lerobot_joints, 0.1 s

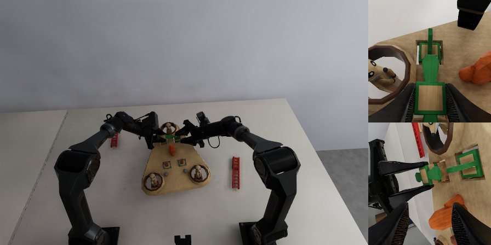R joints 15 110 -71 75 54 -15, 376 -16 181, 17 86 -48, -20 -44 -87, 44. L joints -12 117 -83 -52 58 97, 403 70 147, 9 -70 -71, -99 -13 0, 31. Camera -96 -35 887, 62 0 -79, -3 -100 -3
{"right_j1.pos": 15.3, "right_j2.pos": 110.3, "right_j3.pos": -71.0, "right_j4.pos": 74.7, "right_j5.pos": 53.8, "right_j6.pos": -14.7, "right_grip.pos": 44, "left_j1.pos": -12.1, "left_j2.pos": 117.1, "left_j3.pos": -83.0, "left_j4.pos": -52.2, "left_j5.pos": 57.8, "left_j6.pos": 97.4, "left_grip.pos": 31}

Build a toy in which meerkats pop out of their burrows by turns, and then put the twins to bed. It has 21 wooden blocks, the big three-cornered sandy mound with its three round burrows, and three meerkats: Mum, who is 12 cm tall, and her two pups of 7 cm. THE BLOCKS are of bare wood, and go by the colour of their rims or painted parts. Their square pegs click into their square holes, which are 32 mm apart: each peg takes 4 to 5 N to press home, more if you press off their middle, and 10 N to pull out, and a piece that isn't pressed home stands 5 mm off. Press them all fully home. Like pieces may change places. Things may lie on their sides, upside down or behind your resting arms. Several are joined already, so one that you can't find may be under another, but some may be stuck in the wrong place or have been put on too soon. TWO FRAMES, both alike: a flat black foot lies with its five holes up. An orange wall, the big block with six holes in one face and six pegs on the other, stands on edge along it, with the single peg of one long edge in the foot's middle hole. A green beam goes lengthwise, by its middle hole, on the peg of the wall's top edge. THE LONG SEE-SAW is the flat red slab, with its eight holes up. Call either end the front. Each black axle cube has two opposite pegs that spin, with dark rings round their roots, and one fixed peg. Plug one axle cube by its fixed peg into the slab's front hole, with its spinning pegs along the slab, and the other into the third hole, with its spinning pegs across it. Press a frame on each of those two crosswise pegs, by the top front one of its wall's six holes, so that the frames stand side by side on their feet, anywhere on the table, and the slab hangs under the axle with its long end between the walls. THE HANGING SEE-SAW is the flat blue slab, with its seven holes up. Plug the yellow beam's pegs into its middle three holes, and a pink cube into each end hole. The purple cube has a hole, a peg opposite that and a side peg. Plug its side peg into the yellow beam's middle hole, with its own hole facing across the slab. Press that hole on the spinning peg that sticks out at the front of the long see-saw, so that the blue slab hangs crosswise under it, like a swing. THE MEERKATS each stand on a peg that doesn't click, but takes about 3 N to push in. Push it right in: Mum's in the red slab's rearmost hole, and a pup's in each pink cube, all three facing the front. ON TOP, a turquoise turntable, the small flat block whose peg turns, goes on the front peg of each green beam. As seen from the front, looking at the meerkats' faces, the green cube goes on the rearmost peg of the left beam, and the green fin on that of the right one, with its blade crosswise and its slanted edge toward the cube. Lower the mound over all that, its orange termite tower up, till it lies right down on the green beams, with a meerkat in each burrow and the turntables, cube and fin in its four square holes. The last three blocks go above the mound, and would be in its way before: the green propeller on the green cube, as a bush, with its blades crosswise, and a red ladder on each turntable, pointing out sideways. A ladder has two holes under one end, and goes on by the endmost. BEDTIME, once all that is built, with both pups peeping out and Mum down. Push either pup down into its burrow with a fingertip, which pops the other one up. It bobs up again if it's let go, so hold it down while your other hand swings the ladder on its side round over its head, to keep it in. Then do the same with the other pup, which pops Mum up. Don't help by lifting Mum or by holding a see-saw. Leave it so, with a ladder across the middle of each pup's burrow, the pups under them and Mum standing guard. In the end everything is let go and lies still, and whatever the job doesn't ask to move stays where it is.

{"right_j1.pos": 15.3, "right_j2.pos": 110.3, "right_j3.pos": -71.0, "right_j4.pos": 74.7, "right_j5.pos": 53.8, "right_j6.pos": -14.7, "right_grip.pos": 44, "left_j1.pos": -11.9, "left_j2.pos": 117.4, "left_j3.pos": -83.0, "left_j4.pos": -52.0, "left_j5.pos": 58.3, "left_j6.pos": 97.1, "left_grip.pos": 49}
